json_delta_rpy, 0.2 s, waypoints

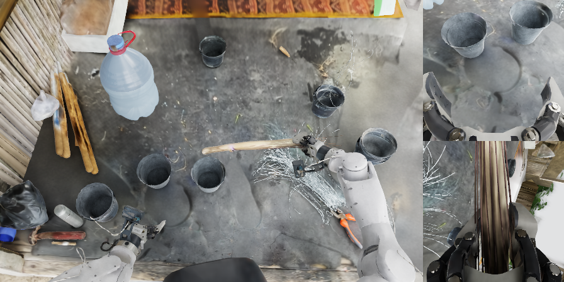R 643 -310 296, 67 60 -44, 32 30 90, 29. L 368 242 227, 86 -28 -42, -31 -95 0, 125. Camera 79 -3 1352, 47 2 -88, 2 -100 -1

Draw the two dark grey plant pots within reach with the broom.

{"right": {"position": {"x": -0.5, "y": 2.4, "z": -0.8}, "rotation": {"roll": 0.3, "pitch": 0.2, "yaw": 0.3}, "grip": 0.00}, "left": {"position": {"x": 0.2, "y": 0.0, "z": 0.0}, "grip": 1.00}}
